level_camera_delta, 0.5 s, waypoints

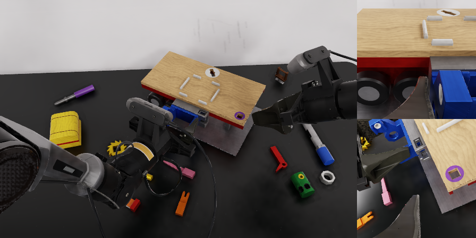R 161 429 356, -64 66 40, 72 32 62, 80. L -14 494 398, 50 24 83, 86 0 -52, 70. Camera 567, -2 78 62, 100 3 0

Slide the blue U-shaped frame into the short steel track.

R500500499501500500501 L498504498499500500506
